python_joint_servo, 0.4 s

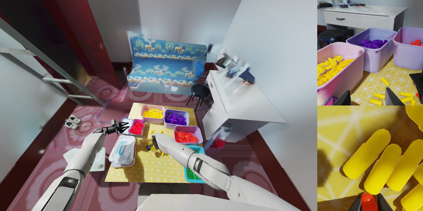R joints -27 -3 66 47 52 -15 58, 460 74 14, 0 0 -100, 87 50 0, 16. L joints 9 35 -15 -56 35 -27 75, 554 317 254, 37 -92 -9, -93 -37 -1, 34. Torso joints -268. Base. Camera 159 61 1003, 63 0 -78, 0 -100 0
right.servo_j([-0.467, -0.056, 1.151, 0.821, 0.903, -0.256, 1.012])
right.gripper.move(0.016)
left.servo_j([0.156, 0.605, -0.261, -0.973, 0.614, -0.466, 1.307])
left.gripper.move(0.034)
torso.move(-0.268)
base.move(0.000, 0.000, 0.000)

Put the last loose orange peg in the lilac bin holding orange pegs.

right.servo_j([-0.465, -0.080, 1.152, 0.907, 0.903, -0.294, 1.075])
right.gripper.move(0.012)
left.gripper.move(0.035)
